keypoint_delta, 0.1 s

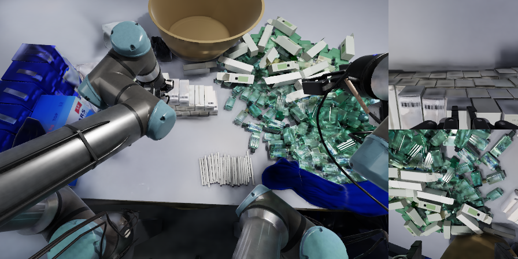R 310 366 313, -1 75 66, -94 22 -27, 87. L -142 568 416, 0 97 26, -100 0 0, 14. Camera 750, -2 91 42, 100 2 0

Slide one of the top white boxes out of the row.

R483517501485480520504495507 L501519490514500501487500501
